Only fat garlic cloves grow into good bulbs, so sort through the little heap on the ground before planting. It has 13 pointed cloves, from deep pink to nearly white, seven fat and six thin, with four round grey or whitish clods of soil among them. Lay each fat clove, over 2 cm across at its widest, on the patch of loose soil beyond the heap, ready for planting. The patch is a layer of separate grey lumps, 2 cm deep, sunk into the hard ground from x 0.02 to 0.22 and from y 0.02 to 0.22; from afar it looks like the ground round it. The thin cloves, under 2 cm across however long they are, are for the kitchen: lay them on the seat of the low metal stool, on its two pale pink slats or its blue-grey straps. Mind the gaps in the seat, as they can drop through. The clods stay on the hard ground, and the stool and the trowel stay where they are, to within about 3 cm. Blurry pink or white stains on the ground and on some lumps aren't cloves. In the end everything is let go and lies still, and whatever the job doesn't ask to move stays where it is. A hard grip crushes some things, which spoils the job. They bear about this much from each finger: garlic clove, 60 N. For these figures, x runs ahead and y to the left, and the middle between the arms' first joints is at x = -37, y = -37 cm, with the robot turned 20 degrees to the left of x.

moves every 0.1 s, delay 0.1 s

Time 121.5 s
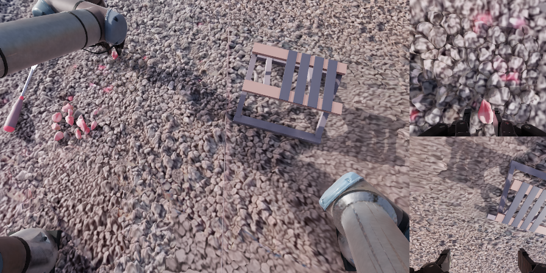C570 R632589335496588547400499494088 L419685401500600500401500511032

L500486501
L500490501
L500493501
L500495501
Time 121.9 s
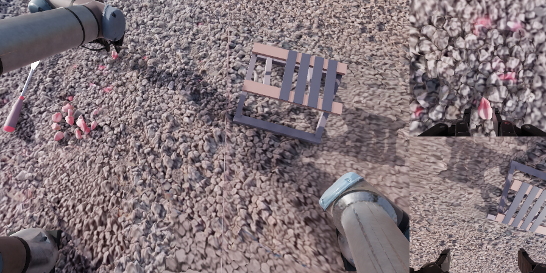C570 R632589335496588547400499494088 L419682401500600500401500511032

L500497501
hold
hold
hold
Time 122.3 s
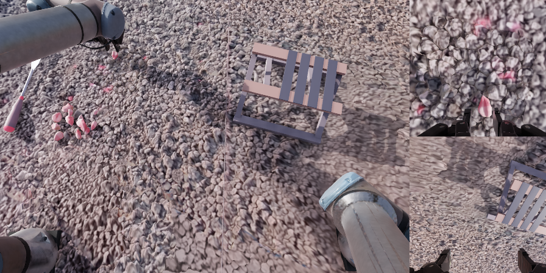C570 R632589335496588547400499494088 L419681401500600500401500511032

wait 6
L500501495
L500498483
L500493464499501500500
L499486442500502500500
L497483421500503500500
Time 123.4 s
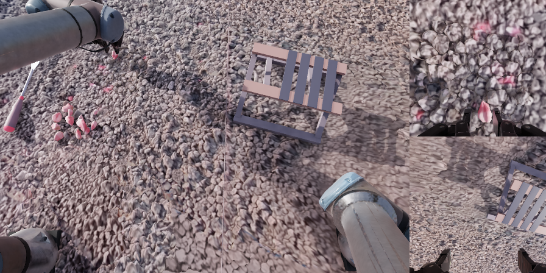C570 R632589335496588547400499494088 L418681396500600500401500511032

L493483403500504500500
L487486390500505500500
L482490383500505500500
L477495383500505500500
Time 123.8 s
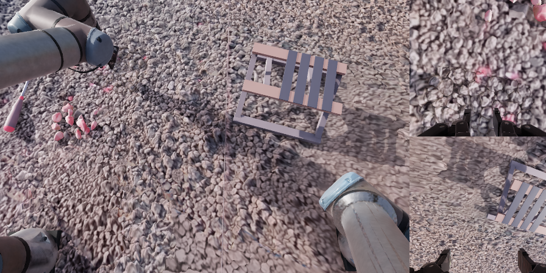C570 R632589335496588547400499494088 L417677372500600500401500515032

L475500390500505500500
L476503405500504500500
L481504428
L487503452
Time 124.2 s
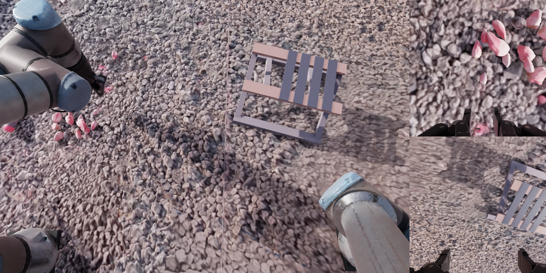C570 R632589335496588547400499494088 L411677347499600500402500519032

L492502472
L496501486
L499500493
L500500497
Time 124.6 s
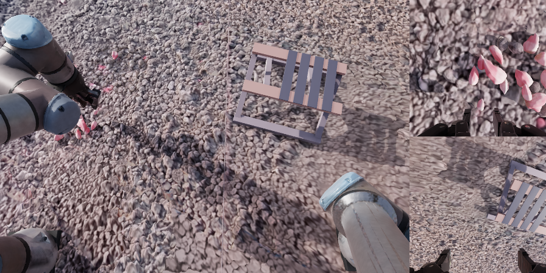C570 R632589335496588547400499494088 L409678341499600500402500519032

L501499498
hold
hold
hold
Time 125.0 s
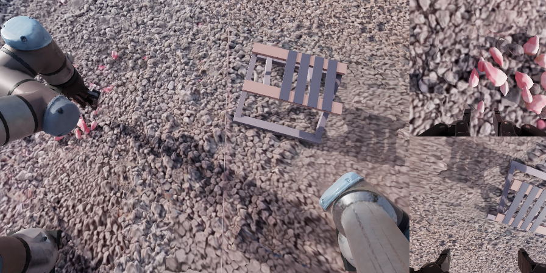C570 R632589335496588547400499494088 L410678340500600500402500519032

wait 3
L499504501500500500492
L499508501500500500492
L499513501500500500492
L499517500
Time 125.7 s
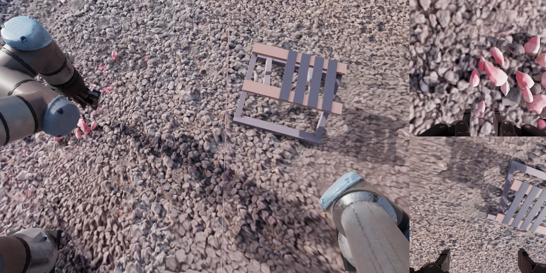C570 R632589335496588547400499494088 L410678340500600500402500519027

L499519500
L499520500
L499520500
L499521500
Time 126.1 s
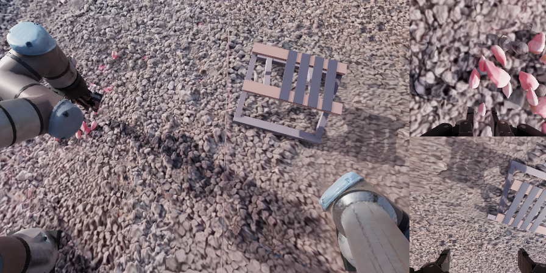C570 R632589335496588547400499494088 L410683340500600500402500519024

L499518500
L499516500
L499513500
L499510500
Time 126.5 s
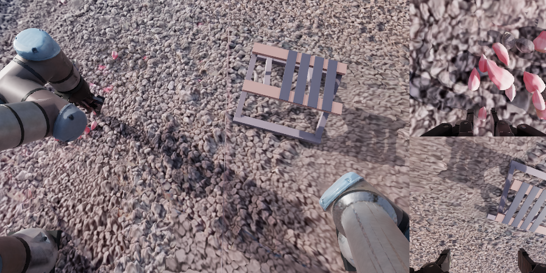C570 R632589335496588547400499494088 L410687340500600500402500519024

L499507500
L499506500
L499504500500500500476
L499503500500500500476
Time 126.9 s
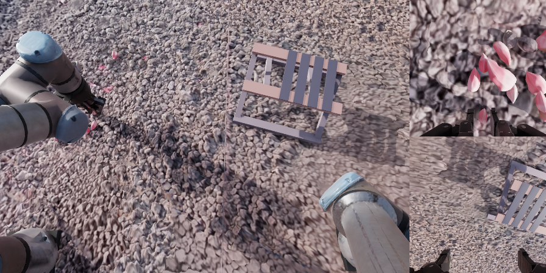C570 R632589335496588547400499494088 L410688340500600500402500519024

L499502500500500500476
hold
L499501500500500500487
L499501500500500500490
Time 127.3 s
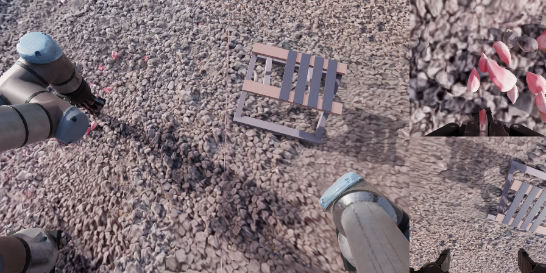C570 R632589335496588547400499494088 L410689340500600500402500519011

L500500500500500500490
L500500500500500500490
L500500500
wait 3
L500497500
L500494500
L500489499
L500484500
L501480501
L501478501
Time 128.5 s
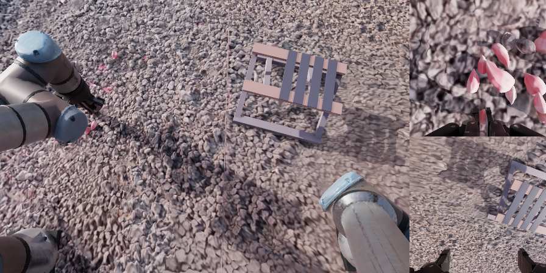C570 R632589335496588547400499494088 L409686340500600499402500519011

L502477501
L503477501
L506479499
L510481498
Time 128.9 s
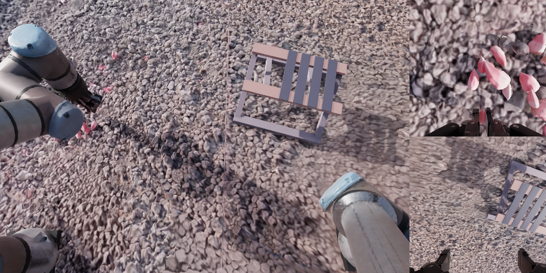C570 R632589335496588547400499494088 L410681340500600499402500519011

L512484497
L513488497
L513490497
L512492498
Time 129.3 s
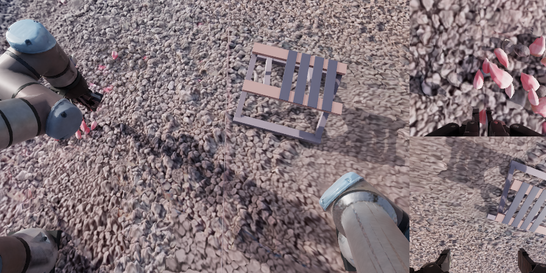C570 R632589335496588547400499494088 L412679339500600499402500519011

L511494498
L510495498
L509495499
L509495499
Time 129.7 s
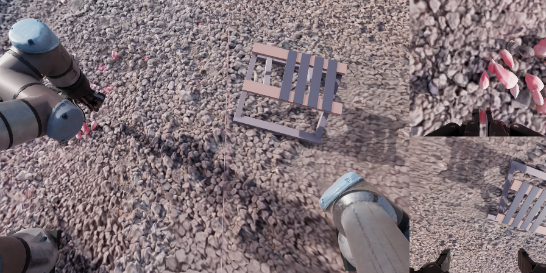C570 R632589335496588547400499494088 L414678338500600499402500519011

L508496499
L508496499
L507496499
L506496499
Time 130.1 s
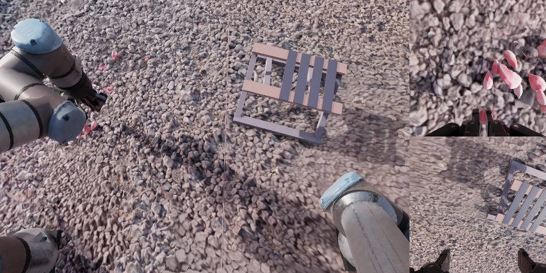C570 R632589335496588547400499494088 L416677338500600499402500519011

L506496500
L505496500
L505496500
L505496500
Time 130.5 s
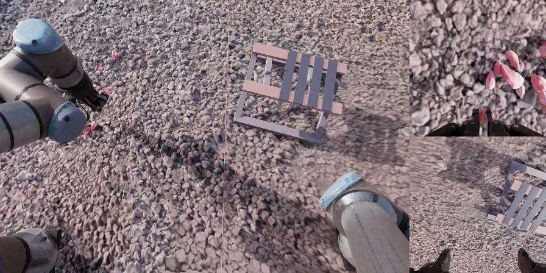C570 R632589335496588547400499494088 L417677338500600500402500519011

L506497499
L506497499
L506497499
L506497499
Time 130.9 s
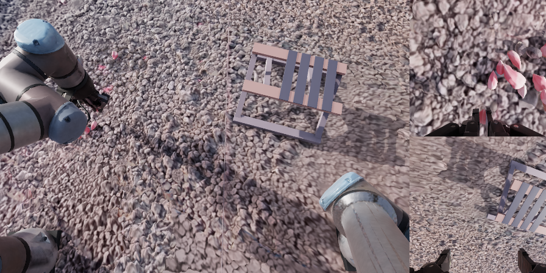C570 R632589335496588547400499494088 L418677337500600500402500519011

L505496499
L505496500
L504497500
L503497500
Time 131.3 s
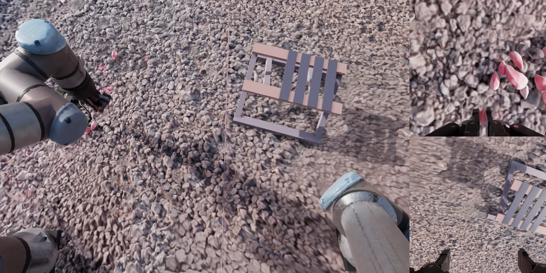C570 R632589335496588547400499494088 L418677337499600500402500519011

L503497501
L502497501
L502498501
L501498501
hold
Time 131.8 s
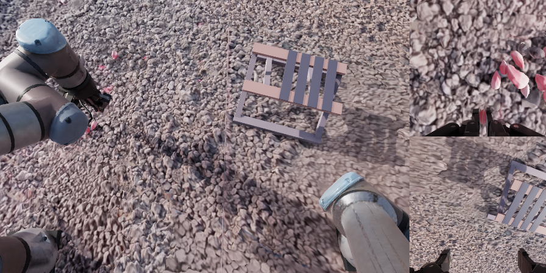C570 R632589335496588547400499494088 L419676337500600500402500519011

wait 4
L502500501
L509497506
L521494513
L536490521
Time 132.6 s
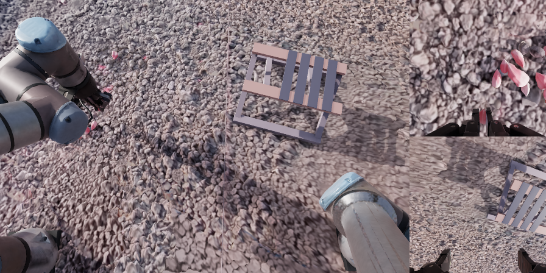C570 R632589335496588547400499494088 L420675338500600500402500519011

L552485529500499500490
L568481536
L583477541501498499490
L598474544
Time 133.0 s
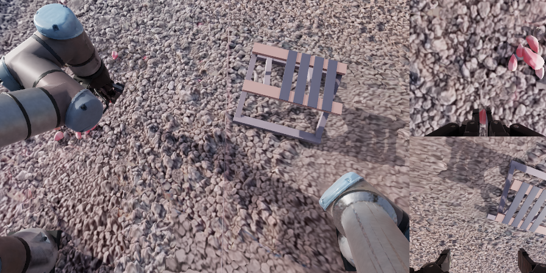C570 R632589335496588547400499494088 L433671346500600500402500519011

L611472544
L623470542501498499490
L597478530
L604477526
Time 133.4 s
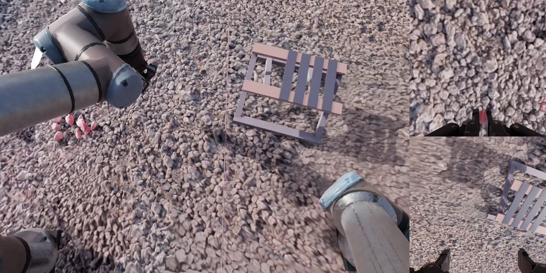C570 R632589335496588547400499494088 L460664357501600501402501517011

L611478521501498499490
L626476517
L602481511
L609481505501498499490
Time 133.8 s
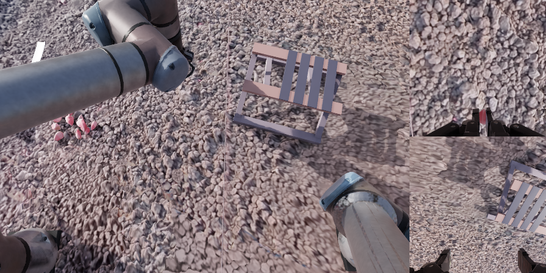C570 R632589335496588547400499494088 L486658363502600502401502516011

L614482498
L625482491501498499490
L600487490
L602488483
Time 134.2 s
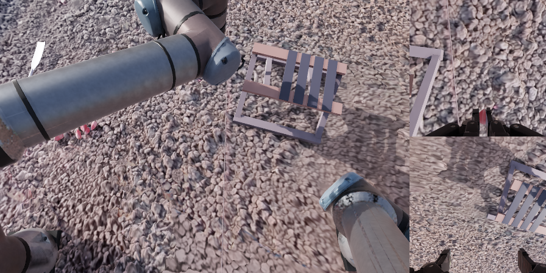C570 R632589335496588547400499494088 L514653363503600503401502514011

L602489476500498499490
L607489468
L608490461500498498490
L603492456
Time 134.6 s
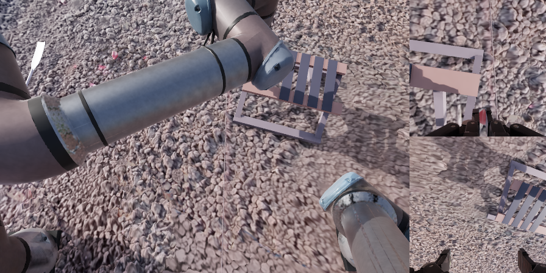C570 R632589335496588547400499494088 L538650357504600503401503513011

L594494453
L583496453500498499490
L570498455
L558500459
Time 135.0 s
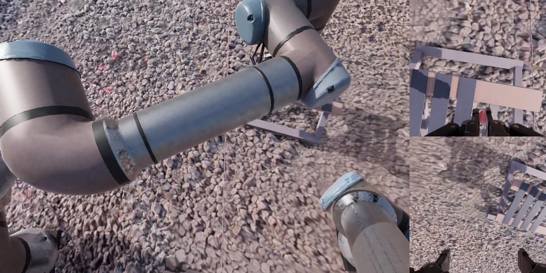C570 R632589335496588547400499494088 L561648347505600503401505512011

L544501466
L531502475
L519503484
L511503491
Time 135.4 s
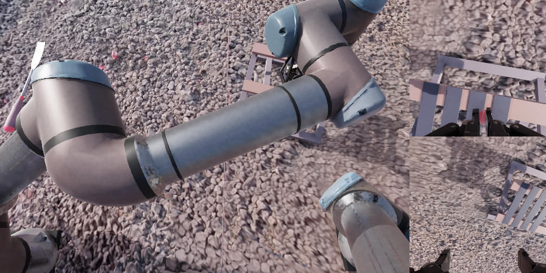C570 R632589335496588547400499494088 L571647339505600503401505511011

L506503495
L503503498
L501503499
L501503499
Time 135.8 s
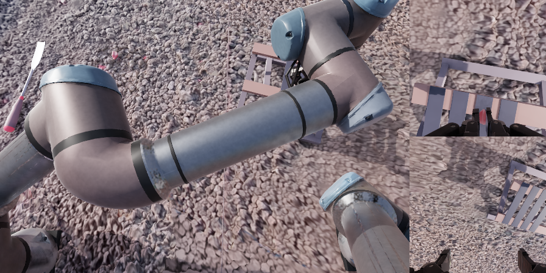C570 R632589335496588547400499494088 L572648338505600503401505511011

L500503500
L500502500
hold
hold
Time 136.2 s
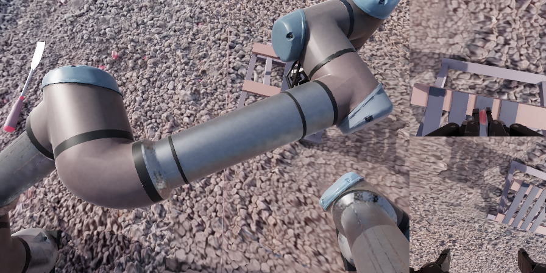C570 R632589335496588547400499494088 L573648338505600503401505511011

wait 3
L500503500
L499507500
L499511501
L498514501
L499509501
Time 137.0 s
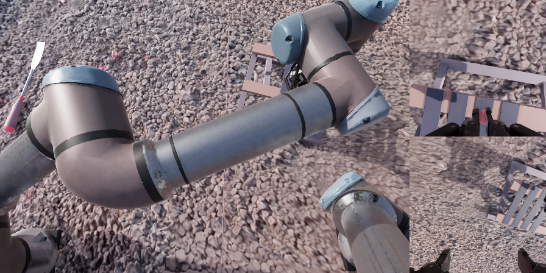C570 R632589335496588547400499494088 L572651338505600503401504511011

L499508501
L498508501
L498507501
L498506501
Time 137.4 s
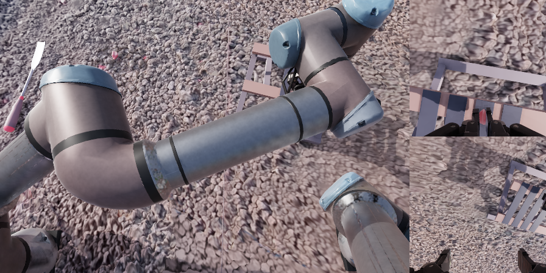C570 R632589335496588547400499494088 L572654338505600503401504511011

L499506501
L499504501
L499503501
L499500501500500499514
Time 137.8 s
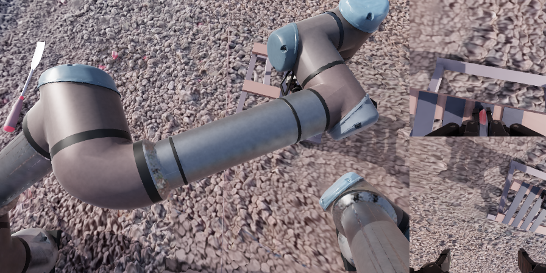C570 R632589335496588547400499494088 L572656338505600503401504511011

L499499501500500499508
L499497501500500499508
L499496501500500499508
L500492501500500499505
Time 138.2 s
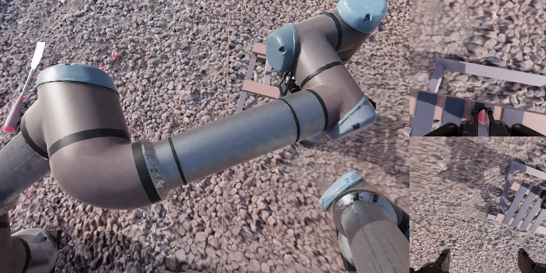C570 R632589335496588547400499494088 L572656338505600503401505511021

L500488501
L500485501
L500482501
L500484500500500500519
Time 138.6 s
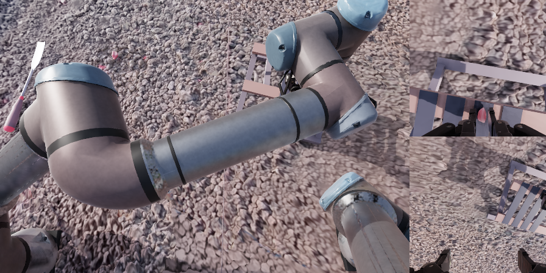C570 R632589335496588547400499494088 L572654338506600503401505511019

L500486500500500500518
L500490500500500500518
L500494500500500500518
L500497500500500500508
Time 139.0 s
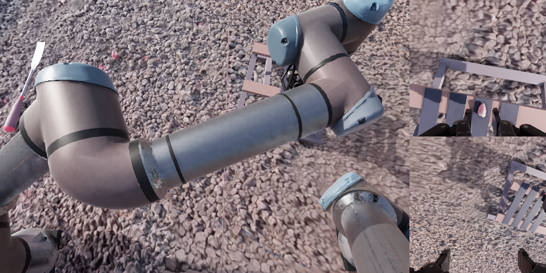C570 R632589335496588547400499494088 L572650338506600503401505511037

hold
hold
hold
hold
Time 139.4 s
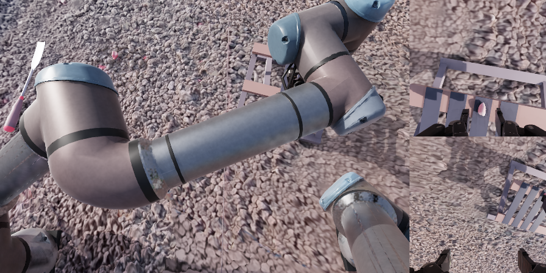C570 R632589335496588547400499494088 L572650339506600503401505511037

hold
L498501502
L491500509500499500500
L481500519500498500500
L466498531500496500500
L450494542500494500500
L433495552500493500500
L416496559500491501500
